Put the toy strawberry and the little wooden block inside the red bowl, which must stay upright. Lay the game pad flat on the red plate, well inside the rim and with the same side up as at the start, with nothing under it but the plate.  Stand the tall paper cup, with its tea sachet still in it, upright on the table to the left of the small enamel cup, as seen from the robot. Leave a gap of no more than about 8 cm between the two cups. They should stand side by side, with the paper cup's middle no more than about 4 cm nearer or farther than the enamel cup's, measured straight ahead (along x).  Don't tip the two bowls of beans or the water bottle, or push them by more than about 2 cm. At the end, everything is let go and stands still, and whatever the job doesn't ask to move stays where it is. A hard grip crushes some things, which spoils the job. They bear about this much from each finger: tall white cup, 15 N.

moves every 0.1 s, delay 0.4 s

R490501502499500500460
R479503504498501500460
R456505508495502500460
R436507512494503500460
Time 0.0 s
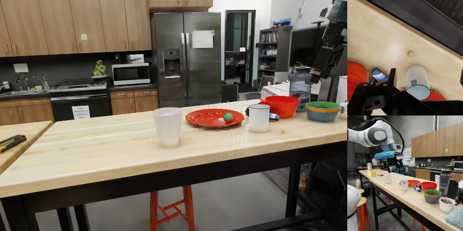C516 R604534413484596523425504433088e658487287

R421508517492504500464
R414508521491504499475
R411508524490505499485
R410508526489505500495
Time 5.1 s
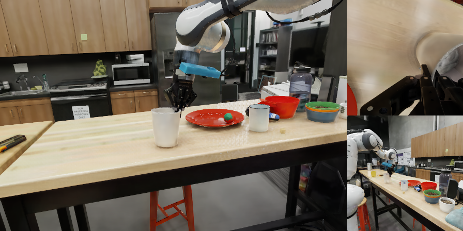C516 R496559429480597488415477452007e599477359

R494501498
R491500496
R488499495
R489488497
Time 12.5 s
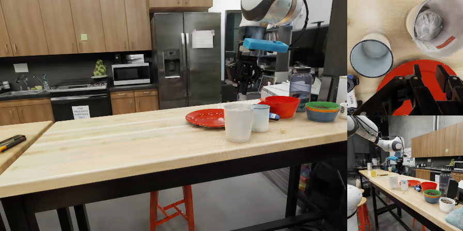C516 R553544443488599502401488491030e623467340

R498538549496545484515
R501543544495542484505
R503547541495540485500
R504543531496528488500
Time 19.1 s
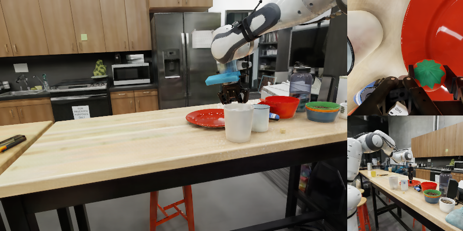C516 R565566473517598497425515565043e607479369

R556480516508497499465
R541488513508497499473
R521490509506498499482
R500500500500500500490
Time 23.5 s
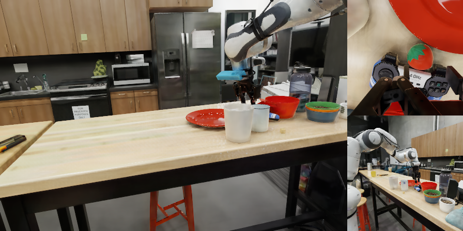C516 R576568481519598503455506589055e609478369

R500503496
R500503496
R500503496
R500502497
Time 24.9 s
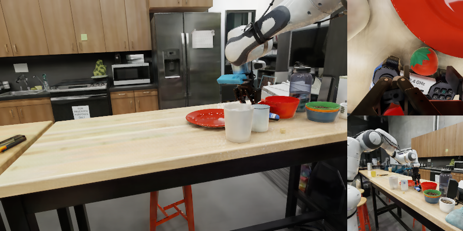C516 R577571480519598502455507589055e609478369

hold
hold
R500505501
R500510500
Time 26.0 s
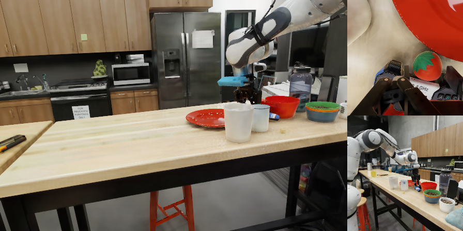C516 R577574479518598502454507589055e609478369

R499506504499501499460
R499506504499501499460
R499505504499501499460
R499505504499501499460
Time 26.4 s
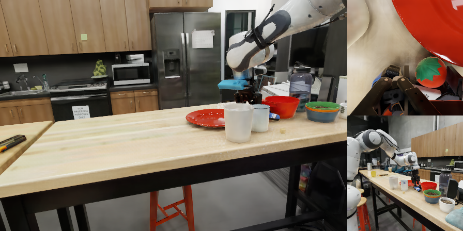C516 R577577478518598502454506589053e609478369

R499505504499501499460
R499505504
R499505502
R500505501
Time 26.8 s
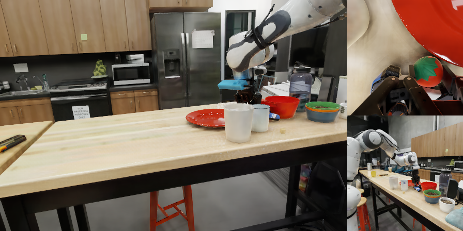C516 R577577478518598502454506589042e609478370

R500505500
R500505499
R501505499
R501505499
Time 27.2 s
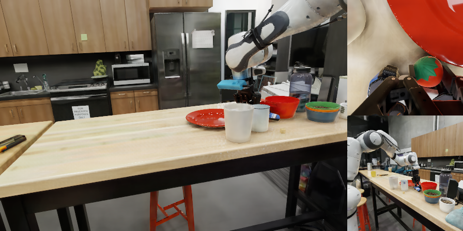C516 R577577479518598502455507589042e608479370

R501505499
R501505499
R501505499
R501505499
R501505499
R501505499
R501505499
R501505499
R501505499
R501505499
R501495499
R501486499
R501474499500499500490
R501462500
R505449502501496501490
R509441502502494501490
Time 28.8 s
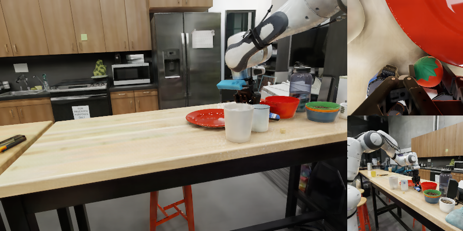C516 R577577480519598501455507589042e608479371

R523434504503489501490
R536430505505486501490
R550441505505484501490
R560453503505484500490
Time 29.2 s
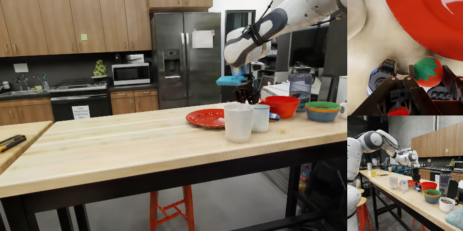C516 R577570482519598502454507589042e609479370

R554469499504486500490
R543482496504488500490
R525488493504491500490
R512490491504493500490
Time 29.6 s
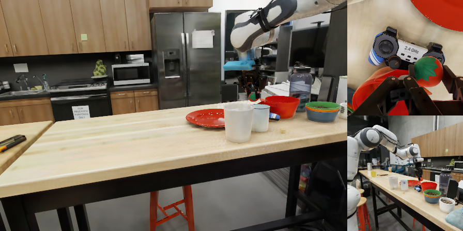C516 R587555486517598508444503583042e613476367

R504489491504495500490
R503488491504495500490
R503487491503496500490
R503487491503496500490
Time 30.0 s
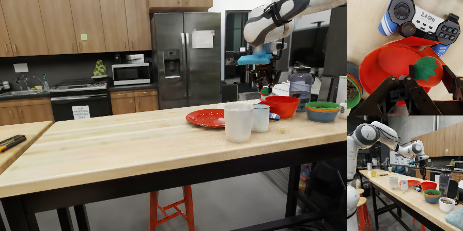C516 R597553487516598509439502579042e616475365

R503487491503497499490
R502489492502497499490
R501493494
R500497498
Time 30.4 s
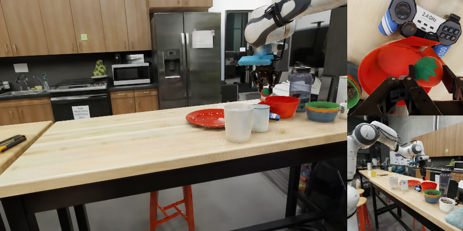C516 R598553487515598510438502578042e617474363

hold
R500503503
R500503504
R500502504
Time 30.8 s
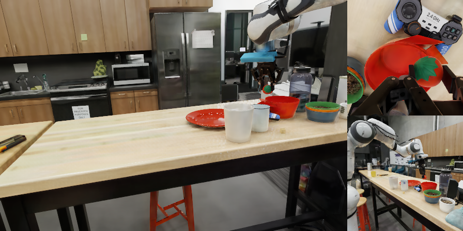C516 R598550484516598513436500576042e618472360

R500501504
R500501504
R500501504
R500500504
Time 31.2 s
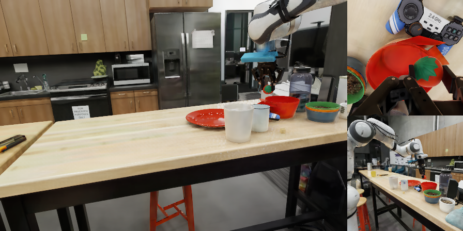C516 R598550484516598513435501576042e618472360

R500499504
R500498503
R500498503
hold
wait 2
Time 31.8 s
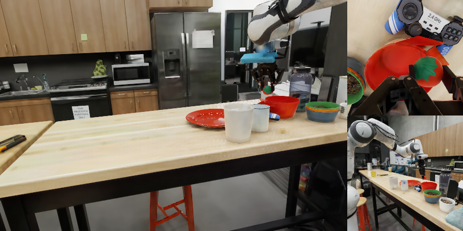C516 R598551485516598513435501576042e618472360

R501500498
R501500498
R500500497
R500500497
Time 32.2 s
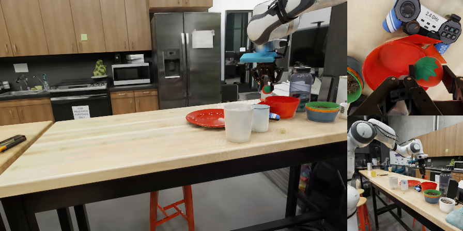C516 R598550486516598513435500576042e618473361

R500500497
R500500497
R512502499500497500490
R524504501501494500490
R545518505502486499490
R561532508503480499490
R551552505503483500490
R534566500503488501490
R512560496502493502490
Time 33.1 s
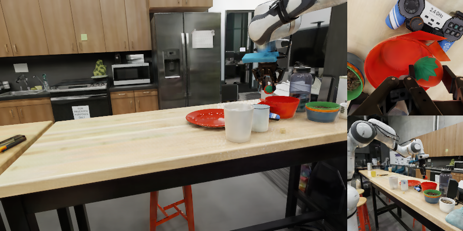C516 R603551487516598513432502573042e619473361

R498550496502495502490
R494530498502497502490
R495514499503498502490
R495504499503499502514
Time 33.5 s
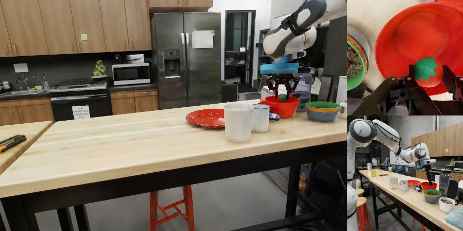C516 R618567489516597516423502564042e621473363

R495500499503499502509
R496500499503499502509
R496500498502499502500
R496500497
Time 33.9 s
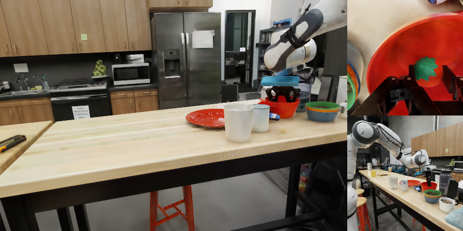C516 R618575488516597516422503563042e620474365

R497500496
R498499496
R499498497
R500498498
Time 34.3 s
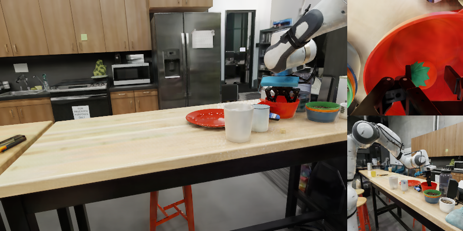C516 R617575489515597517422501562051e621474364

hold
hold
hold
hold
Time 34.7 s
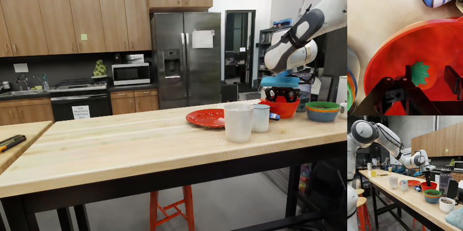C516 R616574488514597518421500562051e621473364

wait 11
R501491501
R501480501
R499458497500499500500
R498439491500498500500
R491435468501492500500
R485440446502487500500
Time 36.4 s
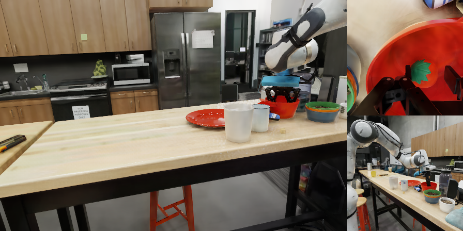C516 R616574488514597518421500562051e621473362

R481461425503483500481
R480481410504481500481
R480502403505480500483
R479514404507479501494
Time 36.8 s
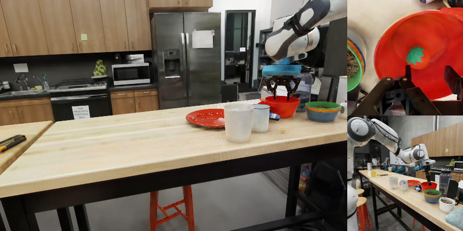C516 R614558486512597520418498557051e624470354

R477524408508480501500
R476528411509480501500
R474529421508482501500
R473528431508484501500
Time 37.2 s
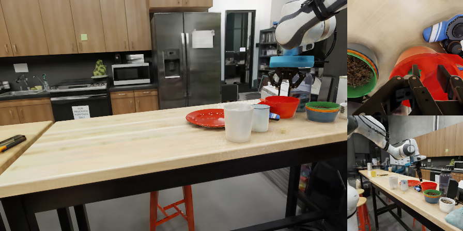C516 R606555463506597524409496541032e631467334

R478521449507489500500
R483515464506492499500
R491507480505495499500
R497501491505498499500
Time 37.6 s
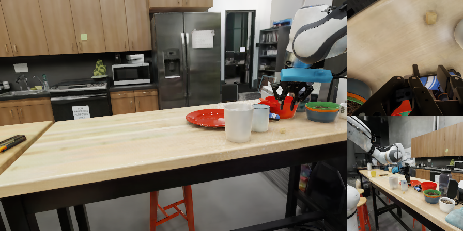C516 R597564441499596528403492524032e639469317

R501498497504500499500
R502497500504500498500
R502497500504500498500
R502497500504500498500
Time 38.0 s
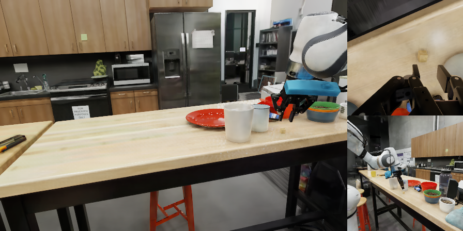C516 R592569432496595530402491517032e642471310

R502498499503501499500
R503498499
R503499500
R503499501
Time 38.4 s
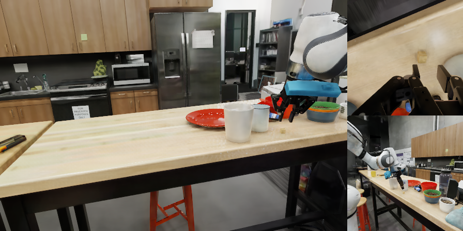C516 R592568432497595532402491516032e642471309

hold
hold
hold
hold
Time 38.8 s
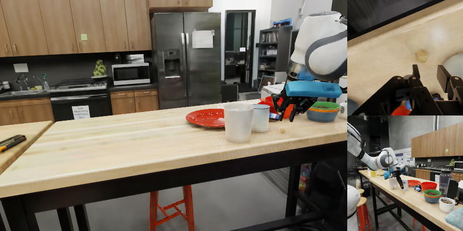C516 R592568431498594533402491517032e643472308

hold
R497511504500499500500
R494520508499498500500
R495529508
R496535507
R498531506
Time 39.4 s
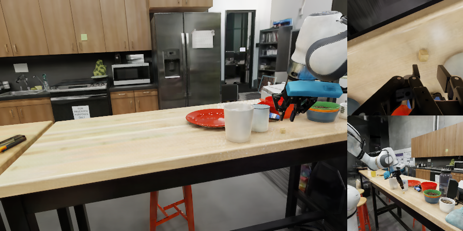C516 R593568432497594534402491517032e642471308

R500525505
R500515504
R500508504
R500504503500500499468
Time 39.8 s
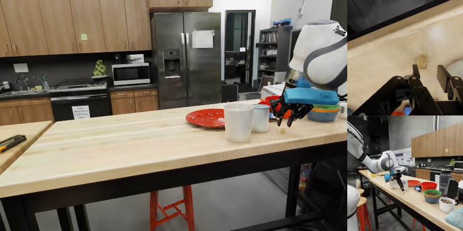C516 R591575433497594534402491516032e640470312

R500502503500500499468
R500502503500500500470
R500502502500500500481
R500502502500500500487
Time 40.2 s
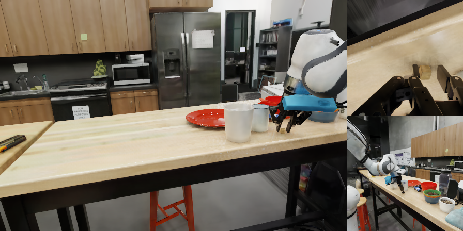C516 R591579433497594533402491515030e638469315

R501502502500500500487
R501502501500500500487
R501502501
hold
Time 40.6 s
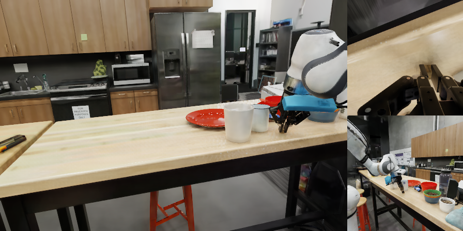C516 R591579433497594534402491515013e638469315

hold
hold
R501491500
R501481500
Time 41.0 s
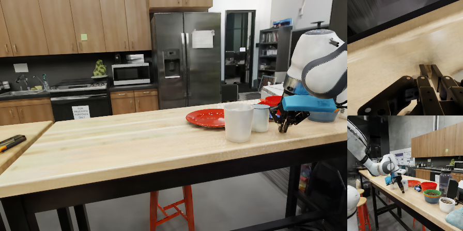C516 R591579434497594534402491515013e638469315

R502474498
R503467495499501500490
R503471494
R501477492
R499484492
R498488492
R498490492
R498490492
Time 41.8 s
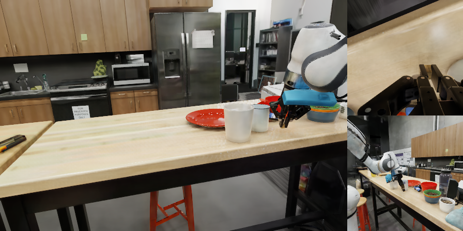C516 R592573435498594535402492517013e639469313

R497490493
R497492495
R498495497
hold
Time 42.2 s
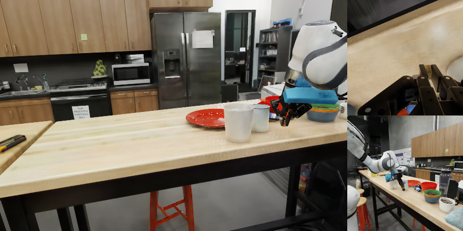C516 R593572434498594534402492517013e640470312

hold
R500503501
R500503501
R500503501
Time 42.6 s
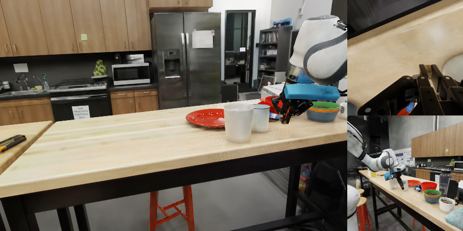C516 R592570432497594534402491516013e641471310

R500503501
R500503501
R500502501
R499502501
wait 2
R499499502
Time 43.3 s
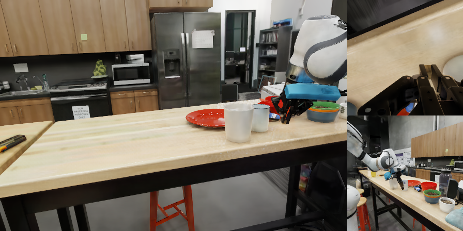C516 R592570432497594533402491516013e641471310

R499499502
R499499502
R506492508499502500490
R512486514498504501490
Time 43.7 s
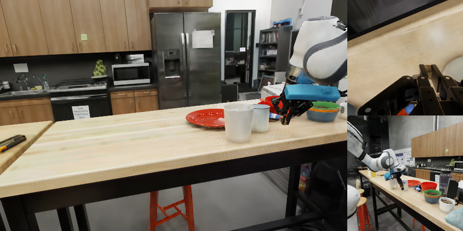C516 R592571432497594533402492516013e641471310

R522475530494510502490
R530466544491516502490
R532461559488521501490
R531461570486524501490
R527468576485525501490
R523475579485526501490
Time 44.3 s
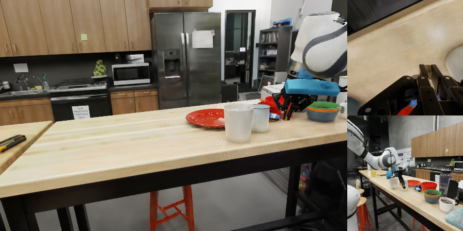C516 R596565438496595530404489524013e640470314

R520491580484528501490
R518503579484529502490
R516525572485527503490
R515541566486525503490
